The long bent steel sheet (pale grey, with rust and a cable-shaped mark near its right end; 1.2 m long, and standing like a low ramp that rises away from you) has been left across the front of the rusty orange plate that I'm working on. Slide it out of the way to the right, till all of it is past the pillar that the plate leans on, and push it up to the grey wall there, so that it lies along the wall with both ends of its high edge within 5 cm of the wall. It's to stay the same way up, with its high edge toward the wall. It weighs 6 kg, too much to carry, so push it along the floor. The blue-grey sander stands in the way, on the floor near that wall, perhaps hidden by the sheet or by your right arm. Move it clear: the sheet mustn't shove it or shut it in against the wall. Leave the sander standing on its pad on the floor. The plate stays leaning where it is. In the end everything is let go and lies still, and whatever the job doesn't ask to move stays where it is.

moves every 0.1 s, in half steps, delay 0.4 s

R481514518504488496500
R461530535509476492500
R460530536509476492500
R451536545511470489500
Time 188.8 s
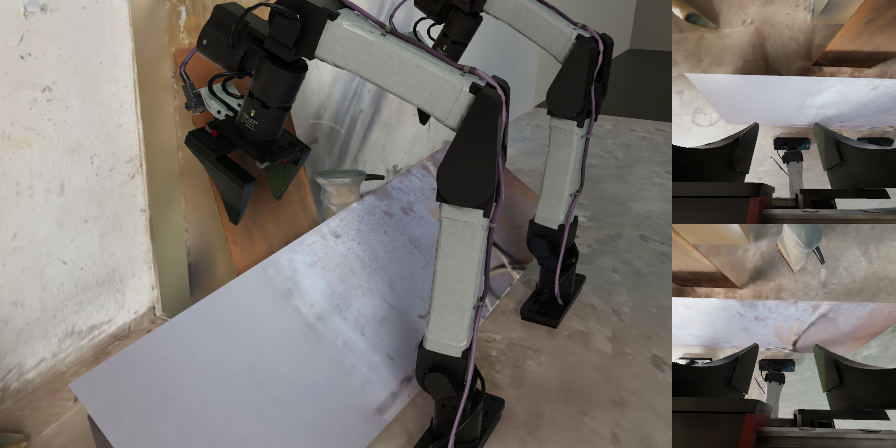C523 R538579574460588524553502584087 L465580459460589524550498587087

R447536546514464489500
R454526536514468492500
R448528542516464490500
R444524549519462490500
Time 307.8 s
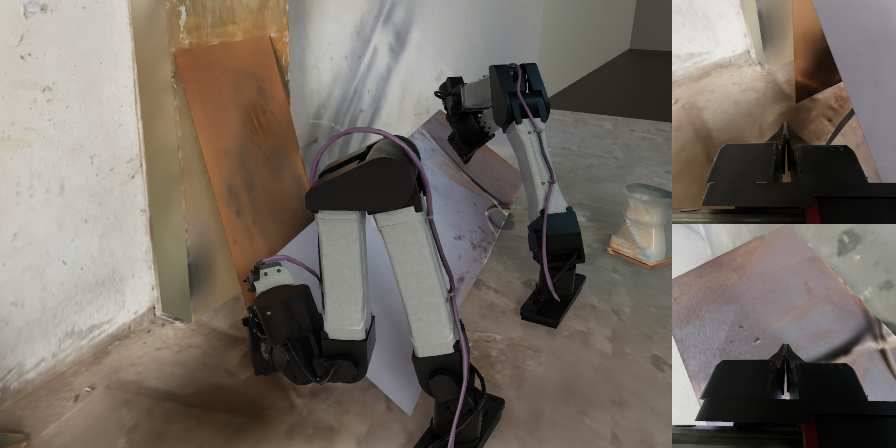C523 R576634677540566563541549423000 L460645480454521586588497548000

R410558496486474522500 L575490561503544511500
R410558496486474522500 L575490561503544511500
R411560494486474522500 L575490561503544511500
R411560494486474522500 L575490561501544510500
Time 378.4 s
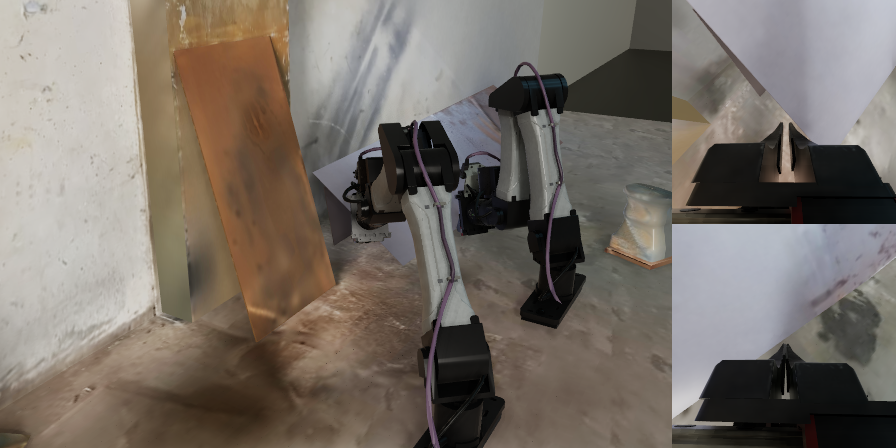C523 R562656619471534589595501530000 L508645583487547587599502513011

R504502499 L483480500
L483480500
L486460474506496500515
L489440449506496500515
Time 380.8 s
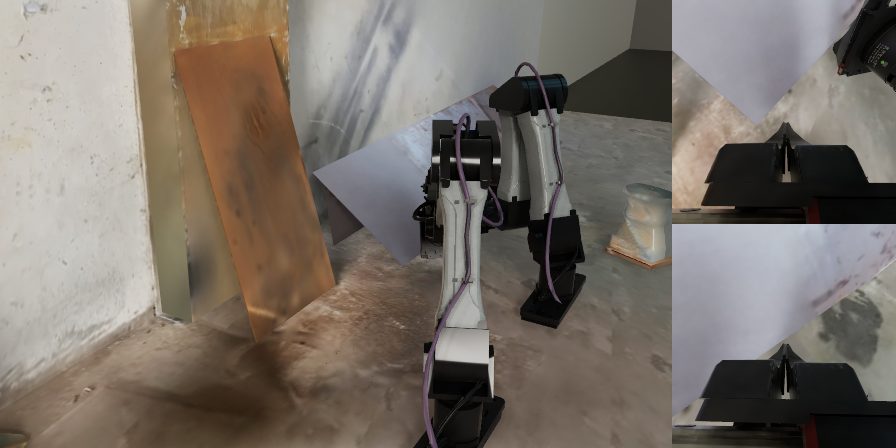C523 R562656619470534589595502532000 L541649573489543589599500512000

L464476523514482500500
L461470521516482502500
L460466519516482502500
L457464516513482502500
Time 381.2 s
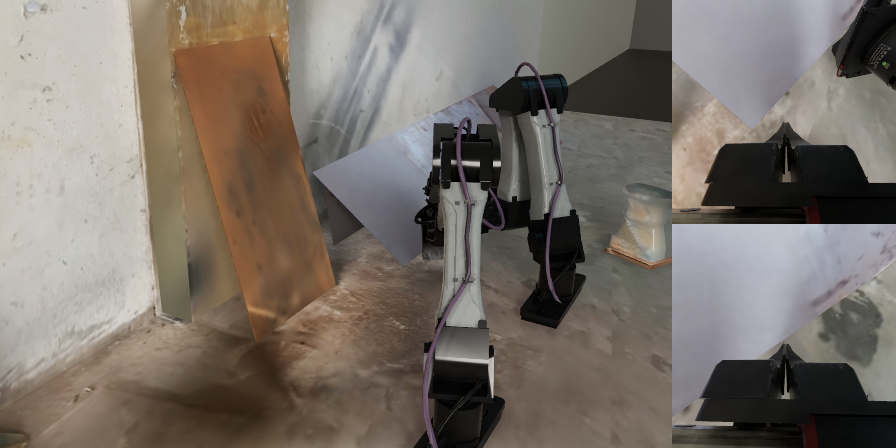C523 R562656619470534589595502532000 L542652574489543589599500512000

L457466516513482502500
L456466515513482502500
L457468513513482502500
L457468513513482502500
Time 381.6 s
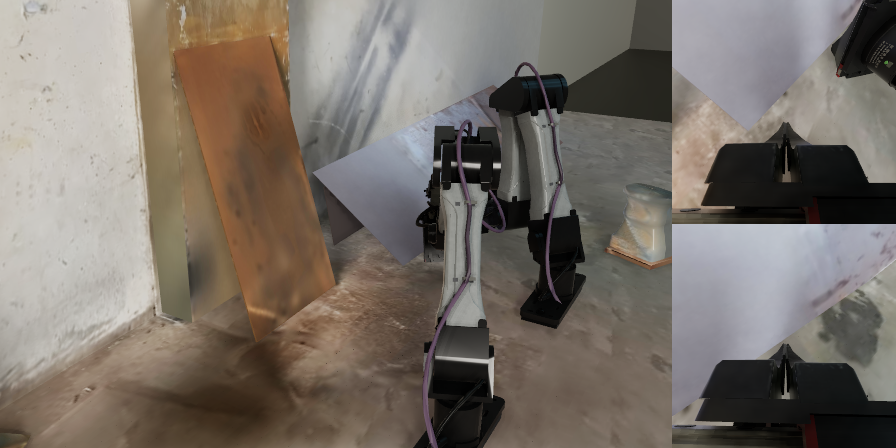C523 R562656619470534589595502532000 L543653575489543590599500512000

L457468513513482502500
L457468513513482502500
L457468513513482502500
L460472511510484502500
L470476509508488500500
L479482507506492500500
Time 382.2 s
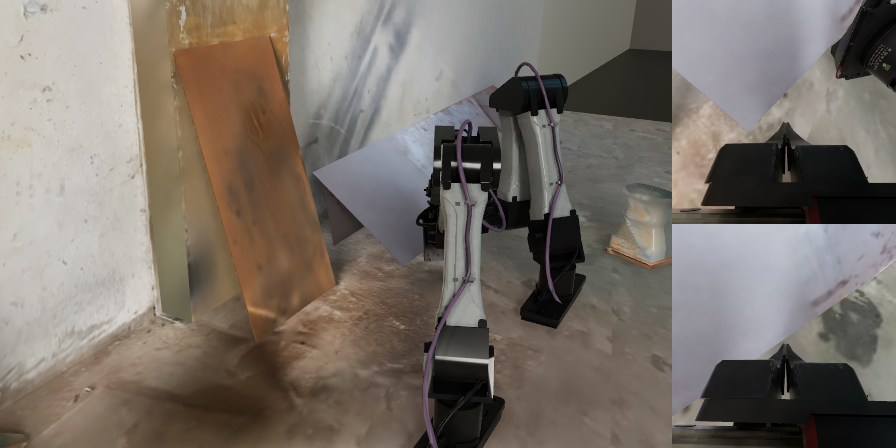C523 R562656619470534589595501532000 L542652575488542590599500513000

L480486505504494499500
L483486505503494500500
L484488504
L483488503
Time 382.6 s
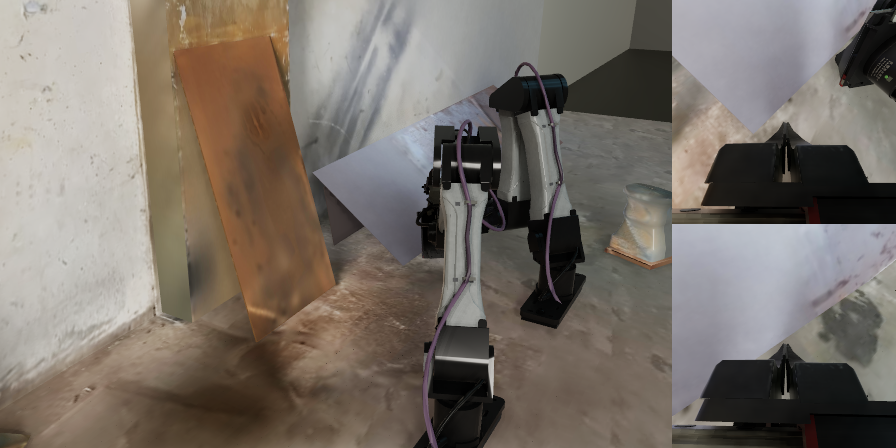C523 R562656619470534589595501532000 L541650576484539591599500517000

L484492501
L484492501
L484492501
L484492501
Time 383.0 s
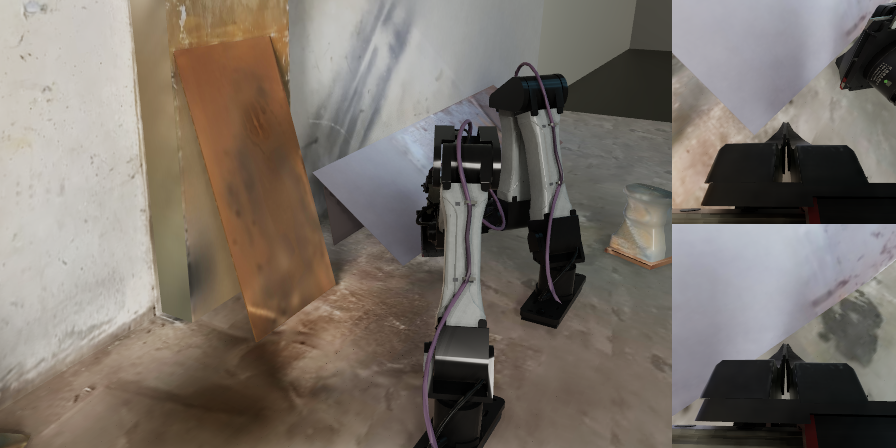C523 R562656619470534589595501532000 L540649577483538591598500518000

L486492503
L487492501
L490492501
L493492501
L493492501
L493492501
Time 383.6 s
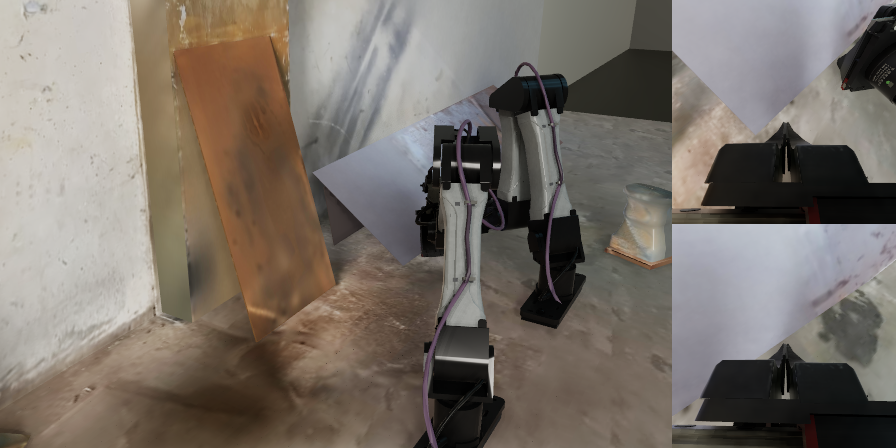C523 R562656619470534589595501532000 L539649577483538591598500519000

L493492501
L496494501
L497494500
L500494500
L501494499
L503494500
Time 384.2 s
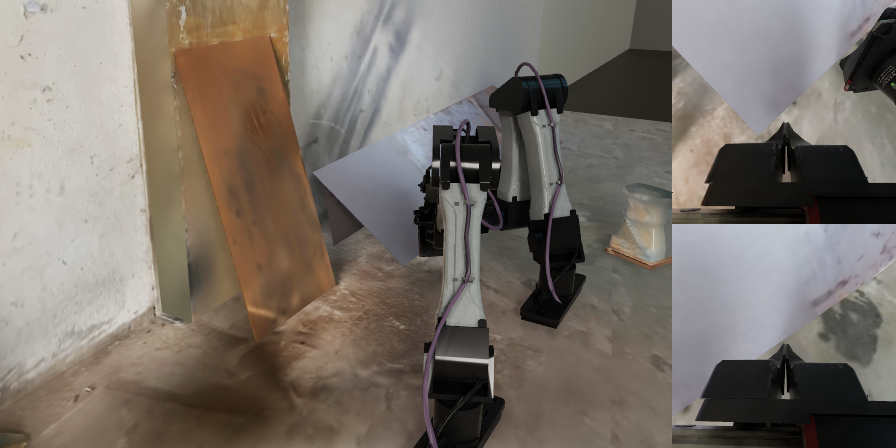C523 R562656619470534589595501532000 L538649577482538591598500520000

L503494500
L500494500
L501494499
L503494500
L501494499
L503494500
L507514502
L511532503
R499510496494496500500 L508544506
R497518491492492500500 L504558504
R493522493492494500500 L497550506
R490524496492494500500 L493532510
R486524500492496500500 L486522511
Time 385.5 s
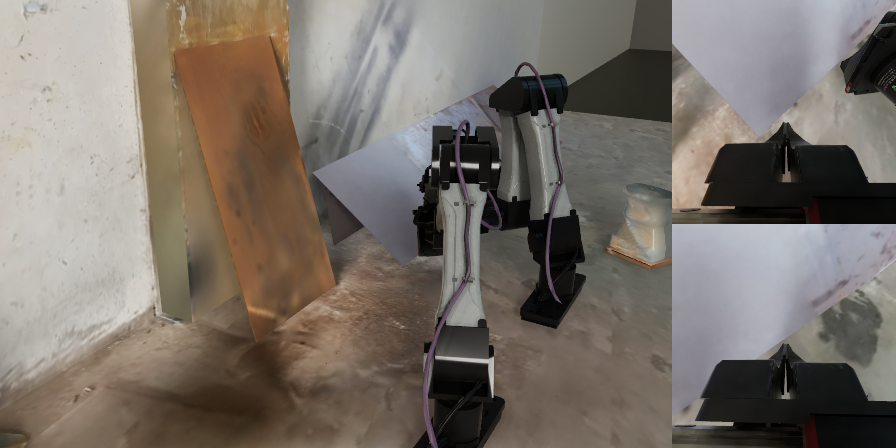C523 R562656619470534589595501532000 L538650578481537591598499520000

R483524503492496500500 L479522512
R476516504490492501500 L457522508496496504500
R466508502490488504500 L438524502494490506500
R458506502490486504500 L422530495491484508500
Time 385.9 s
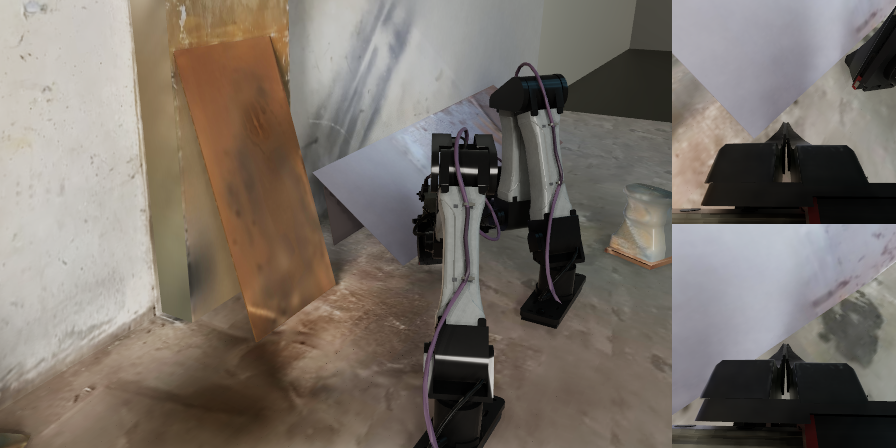C523 R562656619469533589595501533000 L539654579482537591598499520000

R450504503491482506500 L408536492489478511500
R446504502491480506500 L403538489488476514500
R445504501491480508500 L397542486487474515500
R443504499491480508500 L397544486487474515500
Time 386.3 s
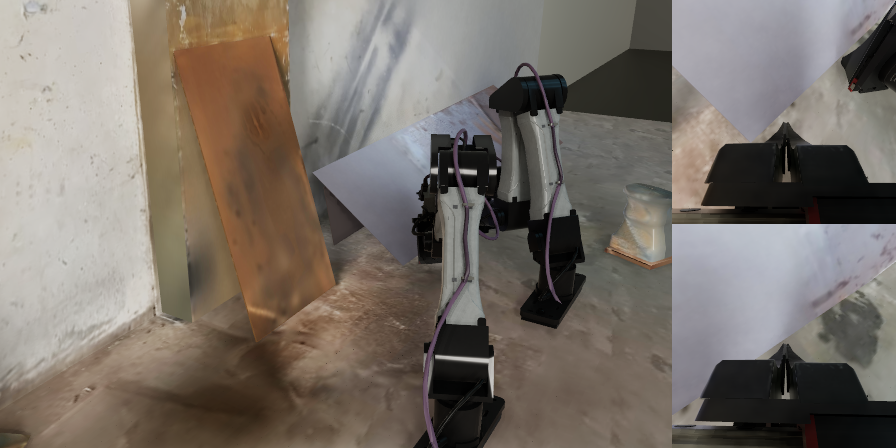C523 R562656619469533589595501533000 L539654580485537592598497518000

R445504498491480508500 L398544484487472515500
R445504498491482508500 L398546484487474515500
R445504498493482510500 L400548483486474514500
R443502499493484510500 L400548483486476514500
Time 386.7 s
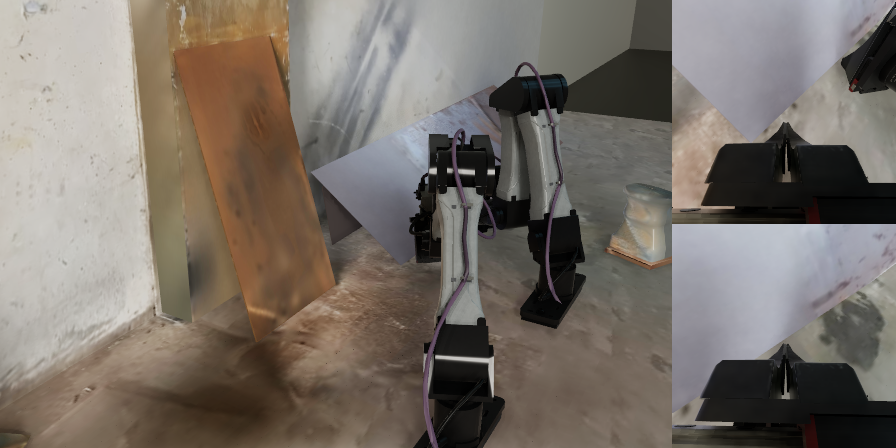C523 R561656620468534589594501533000 L538654581484536592598497518000

R442502501493484510500 L411560477481478512500
R442504501491484508500 L421570473477482514500
R438502502493484510500 L428576472476484512500
R436502503491482511500 L433578471474486511500
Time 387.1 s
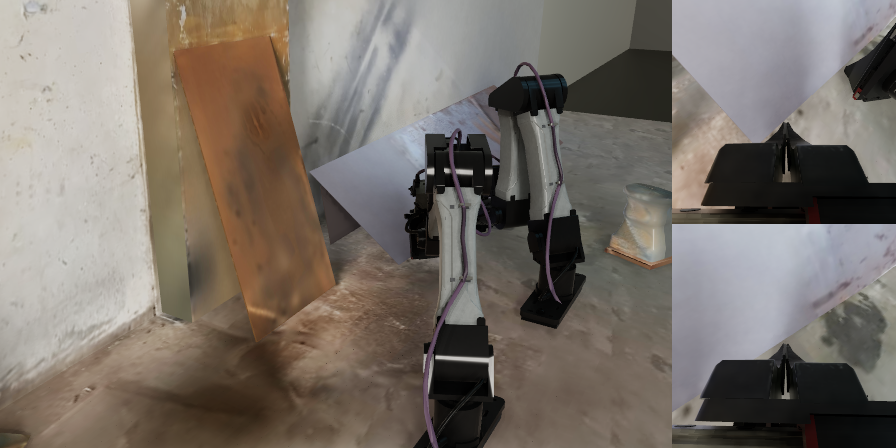C523 R561656620468534589594501533000 L532650583480532593597496523000

R433502503491482511500 L435584468473488509500
R432502505493482513500 L438586468473488509500
R429502505493482513500 L438586468473488509500
R428502506493480513500 L440588469472490511500
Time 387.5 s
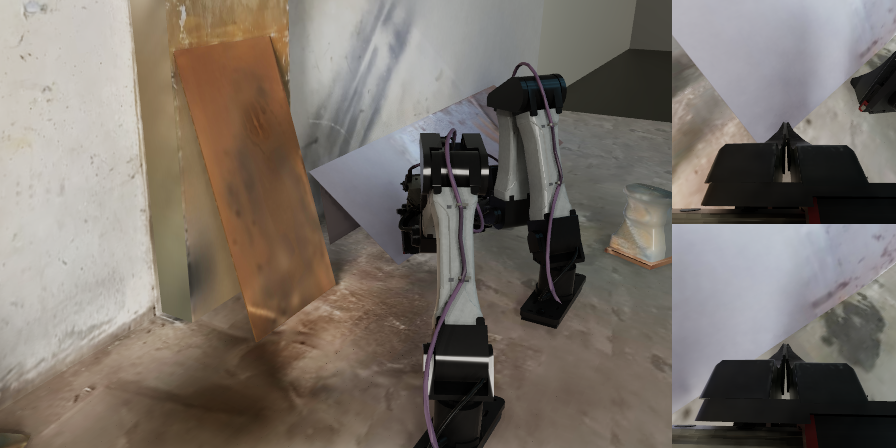C523 R561656620470534589595500532000 L530648584477530593597497525000

R428502506491480514500 L440588469470490509500
R425502506491480514500 L440590469470490509500
R425502506491480514500 L444592468469490508500
R428502506491480514500 L452594465470492507500
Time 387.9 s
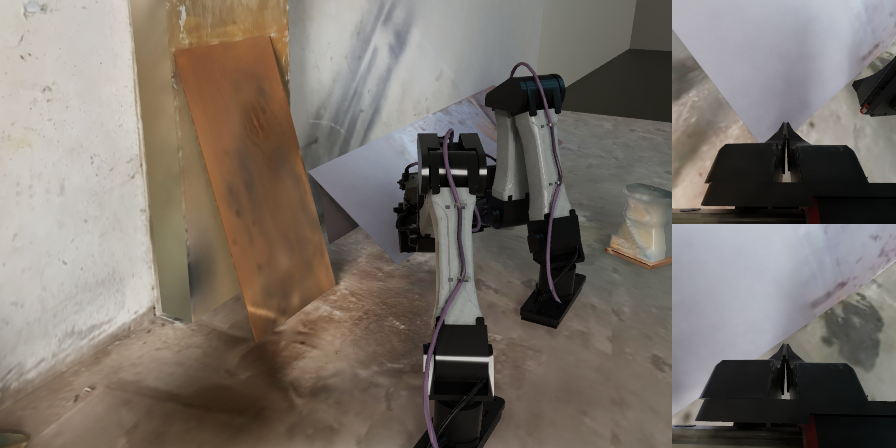C523 R560656621472534590595499530000 L528648585477529593597497525000

R431502503491480514500 L461594465470494507500
R443504502493484513500 L484588469472500505500
R453504504493488510500 L503580472475506502500
R465500501493490510500 L519572471476510501500
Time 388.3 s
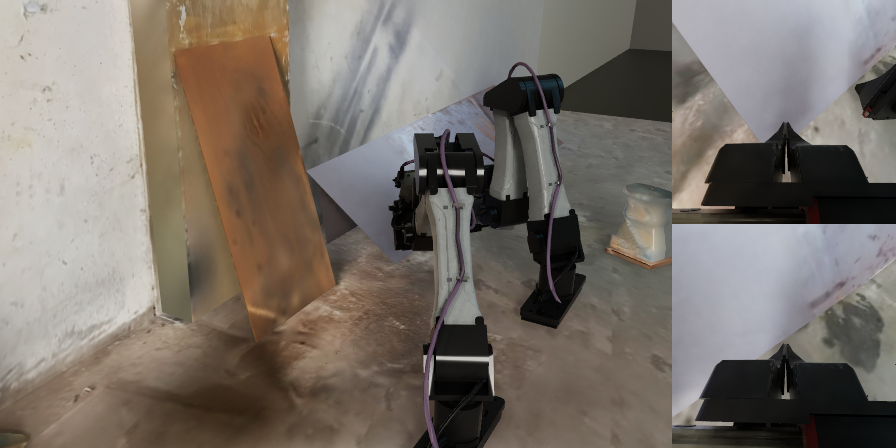C523 R559656621473534590596498529000 L525647586476528593597497526000

R473498498491490508500 L530564468476512501500
R479494495493492507500 L539560468477514500500
R483494494493492507500 L543558467477514500500
R493480487493494507500 L544542460477512500500
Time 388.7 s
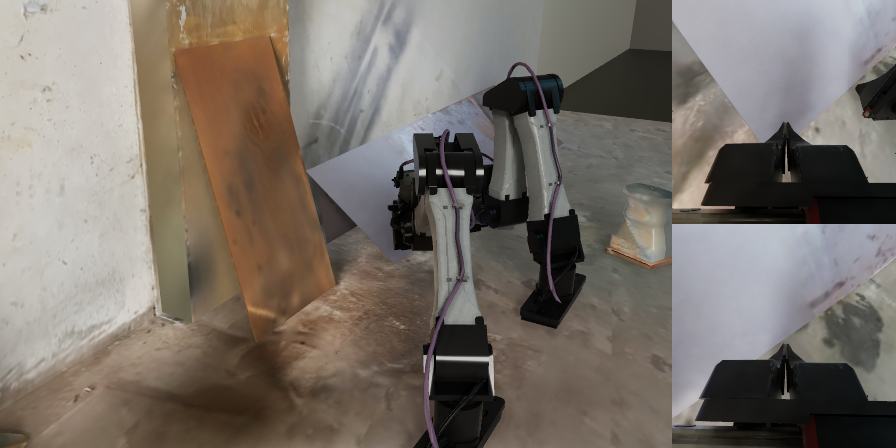C523 R559656621474535590596498528000 L525647586476528593597497526000

R505464482494494508500 L553526454477512500500
R503466483496494507500 L552524456477512500500
R500468497501496510500 L540518464483510500500
R493474507504498510500 L527508476489508500500
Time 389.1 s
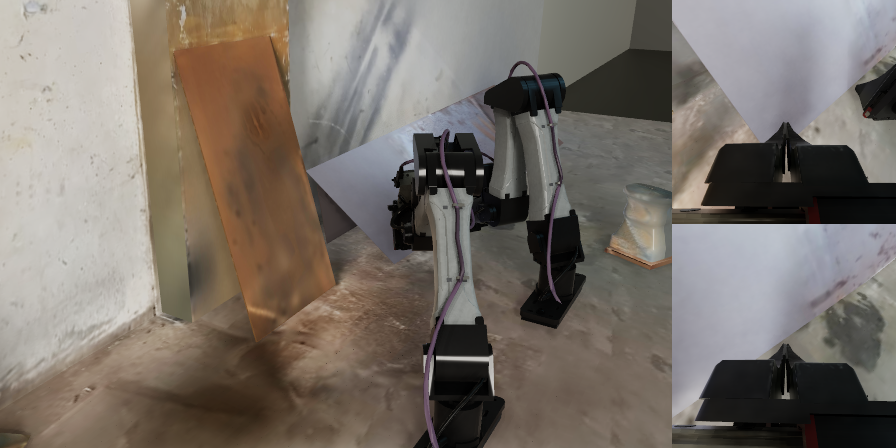C523 R559656621473537589595498530000 L526647586476528593597497526000

R491476508506498509500 L520508478489508500500
R491470511508500509500 L522506479492508500500
R491468514510500510500 L522504479492508500500
R490466515510500510500 L521502482493508498500
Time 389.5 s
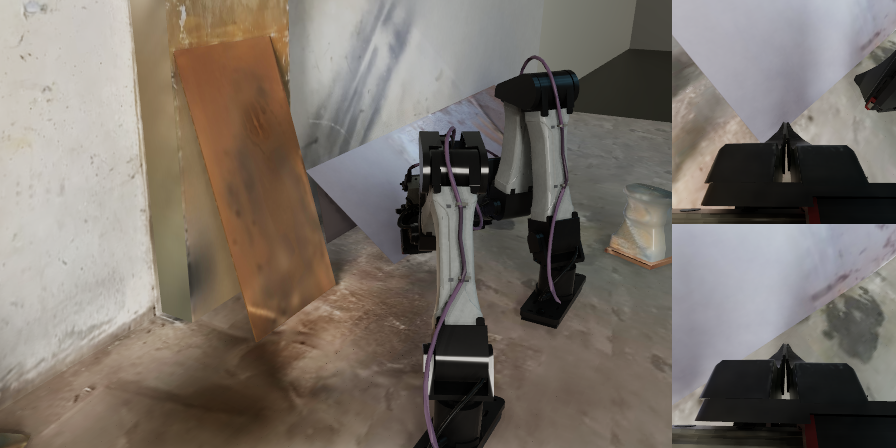C523 R560656617471541586595500532000 L530650583479534592597499523000

R490466515510500510500 L521502482493508498500
R490466515510500510500 L521502482493508498500
R491466517510500510500 L521502482493508498500
R490466515510500510500 L521502482493508498500
